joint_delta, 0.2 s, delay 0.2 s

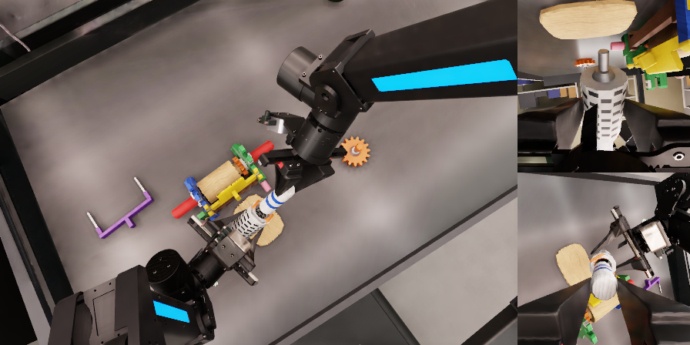R joints 12 140 80 -38 -42 23, 337 -58 222, -24 62 -74, 31 77 55, 27. L joints -12 171 63 68 59 45, 335 23 107, 20 -92 -32, 98 17 12, 46. Camera 298 22 767, 16 -11 -98, -58 -81 -1

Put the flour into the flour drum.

R506510497520495508473 L500500500500500500454
